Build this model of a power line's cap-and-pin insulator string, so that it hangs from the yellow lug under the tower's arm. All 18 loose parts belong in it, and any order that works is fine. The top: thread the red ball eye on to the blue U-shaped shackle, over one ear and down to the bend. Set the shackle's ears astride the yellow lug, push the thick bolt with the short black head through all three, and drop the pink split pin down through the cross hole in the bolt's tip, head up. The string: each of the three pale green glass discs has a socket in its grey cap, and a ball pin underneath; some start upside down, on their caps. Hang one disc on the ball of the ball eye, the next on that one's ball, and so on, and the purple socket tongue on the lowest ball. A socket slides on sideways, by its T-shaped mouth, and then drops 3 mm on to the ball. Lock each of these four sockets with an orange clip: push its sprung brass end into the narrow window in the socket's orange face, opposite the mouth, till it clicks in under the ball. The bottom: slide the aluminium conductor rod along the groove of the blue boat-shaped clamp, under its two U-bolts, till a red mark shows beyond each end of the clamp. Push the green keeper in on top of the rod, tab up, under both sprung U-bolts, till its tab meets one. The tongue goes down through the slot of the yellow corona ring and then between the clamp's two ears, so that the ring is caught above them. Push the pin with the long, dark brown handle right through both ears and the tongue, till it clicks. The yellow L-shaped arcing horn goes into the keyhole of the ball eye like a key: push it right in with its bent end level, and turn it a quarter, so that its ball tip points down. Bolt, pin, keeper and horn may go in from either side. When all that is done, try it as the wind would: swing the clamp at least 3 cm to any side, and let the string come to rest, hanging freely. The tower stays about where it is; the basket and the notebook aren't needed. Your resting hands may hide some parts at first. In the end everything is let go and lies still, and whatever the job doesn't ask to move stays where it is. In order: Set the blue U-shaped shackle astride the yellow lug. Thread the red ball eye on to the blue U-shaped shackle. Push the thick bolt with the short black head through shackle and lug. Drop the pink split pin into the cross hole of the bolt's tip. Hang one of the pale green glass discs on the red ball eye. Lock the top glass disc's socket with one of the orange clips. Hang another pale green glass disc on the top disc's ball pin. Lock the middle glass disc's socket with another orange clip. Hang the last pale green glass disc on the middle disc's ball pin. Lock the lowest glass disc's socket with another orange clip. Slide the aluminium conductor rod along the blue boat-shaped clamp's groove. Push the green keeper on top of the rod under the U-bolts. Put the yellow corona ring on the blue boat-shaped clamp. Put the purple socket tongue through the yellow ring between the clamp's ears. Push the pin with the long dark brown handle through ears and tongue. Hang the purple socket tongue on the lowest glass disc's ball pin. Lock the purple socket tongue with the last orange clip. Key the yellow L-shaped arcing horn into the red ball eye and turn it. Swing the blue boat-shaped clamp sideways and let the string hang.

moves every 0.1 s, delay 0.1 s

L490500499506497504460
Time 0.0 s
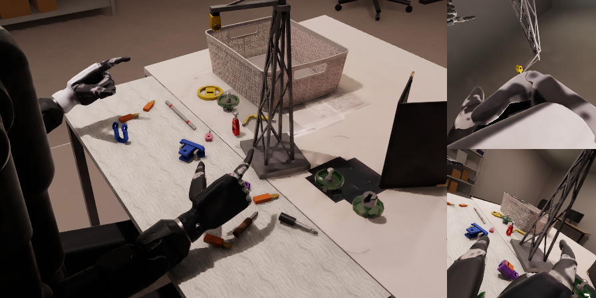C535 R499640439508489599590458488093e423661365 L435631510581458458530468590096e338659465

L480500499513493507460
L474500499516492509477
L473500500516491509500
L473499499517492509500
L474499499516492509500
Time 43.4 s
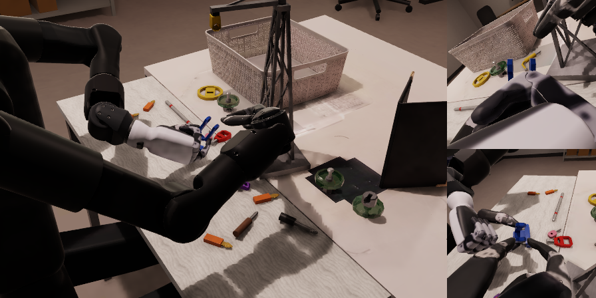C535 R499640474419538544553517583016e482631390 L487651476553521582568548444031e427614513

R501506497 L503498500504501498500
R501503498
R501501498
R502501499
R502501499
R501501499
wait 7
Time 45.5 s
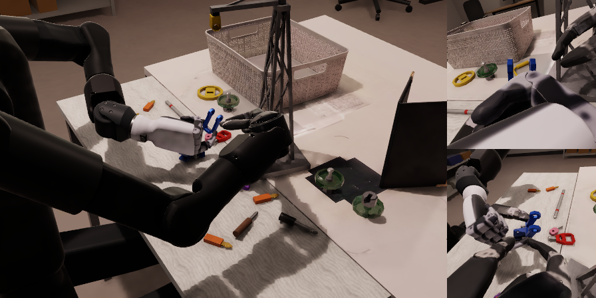C535 R498641473419537545554517582016e482632388 L490649483565525572569521430031e413615522

R503501498 L479496542496506488500
R503498499 L473495540499508489500
R499498501 L480496528500505493500e454505514
L483491526496505496500e456502512
L482483524490508496500
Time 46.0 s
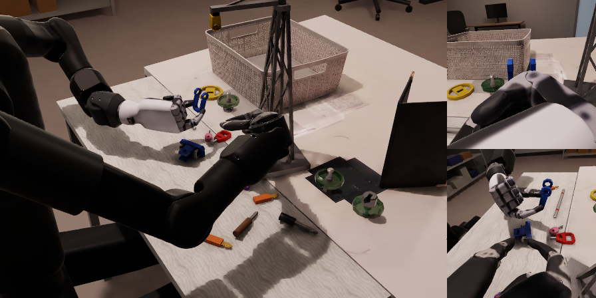C535 R499641472420539545554517582016e483631387 L482644495578516560560505420031e391618531

L486485522492505496500
Re505495495 L487480524490501496500e454518496
Re505495495 L486477518487505496500
R502501498 L487476516489503495500
R502500499 L485476518491502494500
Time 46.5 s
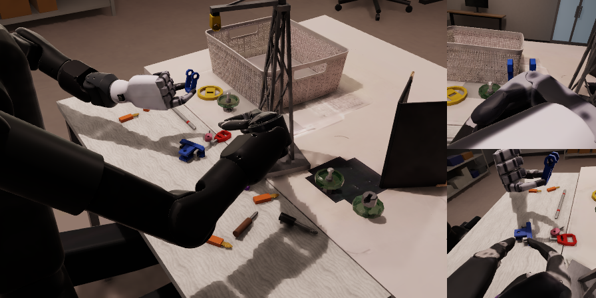C535 R499641473420539545554517582016e484630386 L477633503585518549552488415031e372623531

L483472514491505493500e470513491
L481468516491504491500
L479470518493503492500
L478470515494503492500
L478468514495503491500e478505493
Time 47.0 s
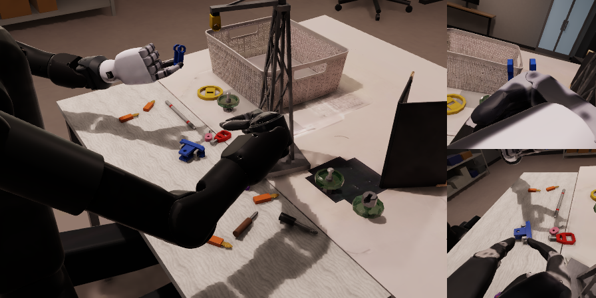C535 R499641472420539545554517582016e484630385 L470619509591514539541471414031e361626528

L481466512495502492500
Re504496496 L483466511494501494500
Re504495496 L484464508495501494500e488500497
R502501499 L490462502494499498500e493502497
L496461497491496502500
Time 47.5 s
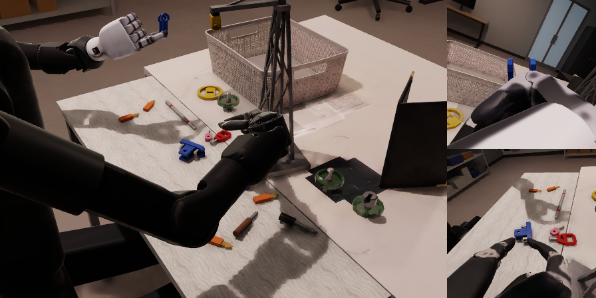C535 R499641473419539545554517582016e485629384 L463603514592510537538459417031e356625528

L499460491491497503500
L494461481496496506500e507488508
L489463475501494509500e508480512
L487469474503497506500
R497506501497499493534 L492480484503501501500
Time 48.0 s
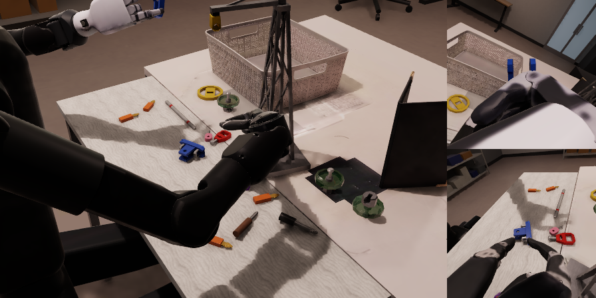C535 R499641473420539545554517582016e485629384 L461590507585526545552458426031e358621530

R493513501494498485534 L497491494
R491514501494498481519 L499497499
R491513501494498481505 L499498500
R492512500495499482500
R492510500496499481500
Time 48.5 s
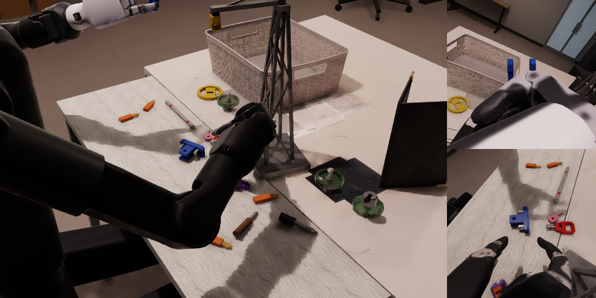C535 R496647474435565538557509582042e485629383 L460588506586526544551458425031e358618532

R493507500497499481500
R493504501498499481500
R493501501499499481500
R493498502500499481500e482520508
R489497505501499483500e481520509
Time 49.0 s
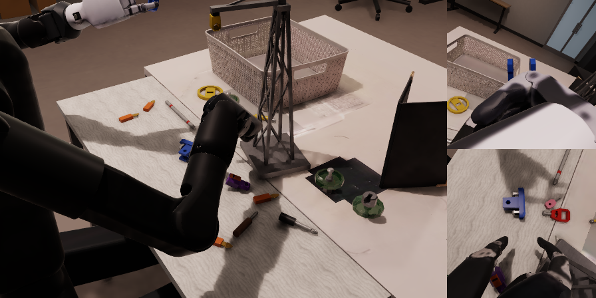C535 R497648473464586535558491581042e484631382 L460588506586525544551458425031e358618532

R483497509502497484500
R486497510502495483500
R492496511502495482500
R496498511501495481500e487510510
R495500512500493482500e484513511
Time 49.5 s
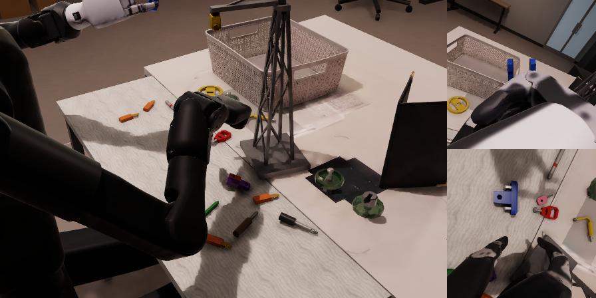C535 R495647477489593536548473583042e480635384 L460588506586525544551458425031e358618532

R490504513500492485500
R490506513499492484500
R493506511499491483500
R493505510499490483500e491507504
R493504510499490483500e491507503
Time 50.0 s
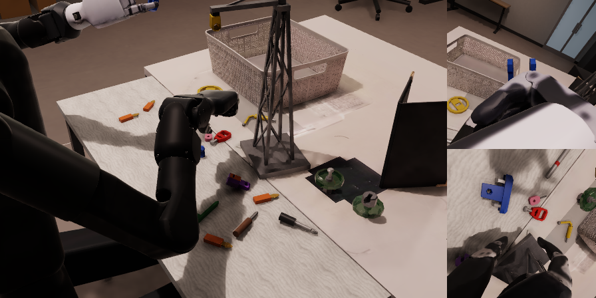C535 R492647483517592536522461589042e477637387 L460588506586525544551458425031e358618532

R489506511500490486500
R488508511499489485500
R491507510499489484500
R494506512500488484500
R496505514500488485500
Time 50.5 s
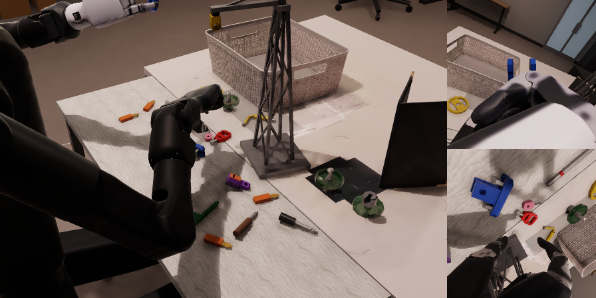C535 R487649489533584542493457590042e476637389 L460588506586525544551458425031e358618532

R501505515499488485500
R503504517499487484500
R507504517499487484500
R508504517498487485500
R509505515497487485500
